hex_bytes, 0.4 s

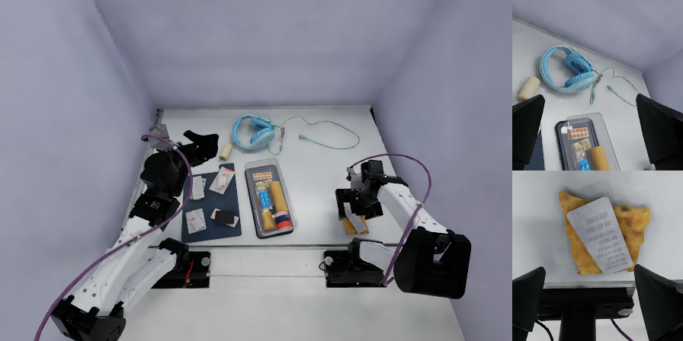R 363 794 269, 0 99 12, 100 -1 3, 96. L -164 525 417, 17 1 99, 77 -62 -13, 96. Camera 846, 0 86 51, 100 0 0

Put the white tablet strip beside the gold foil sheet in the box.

7C08848627FC80681E00C800800800800800800000
